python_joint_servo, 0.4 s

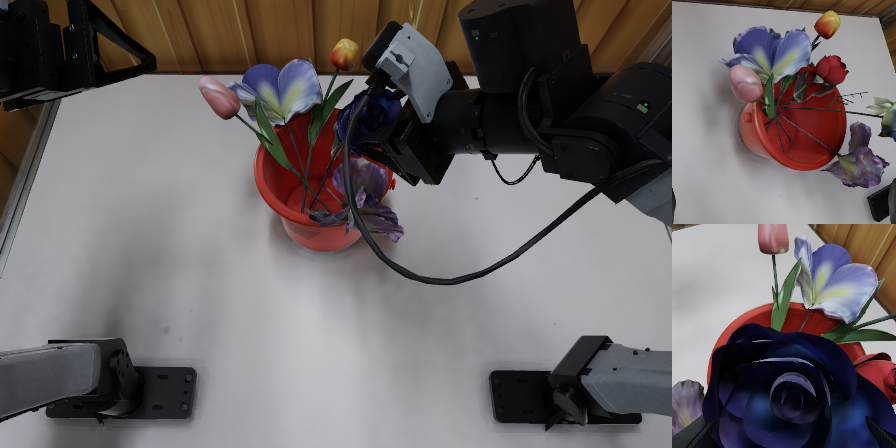R joints 44 72 77 -44 -10 -14, 239 -34 310, 42 67 -61, 87 -48 8, 55. L joints 1 74 107 -88 32 -4, 243 224 387, 49 -53 -69, -23 -84 48, 98. Camera -81 6 719, 44 1 -90, 1 -100 0
right.servo_j([0.774, 1.250, 1.349, -0.766, -0.181, -0.250])
right.gripper.move(0.055)
left.servo_j([0.018, 1.288, 1.865, -1.537, 0.566, -0.075])
left.gripper.move(0.098)

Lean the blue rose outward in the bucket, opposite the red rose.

right.servo_j([1.002, 1.419, 1.558, -0.910, 0.112, -0.174])
right.gripper.move(0.015)
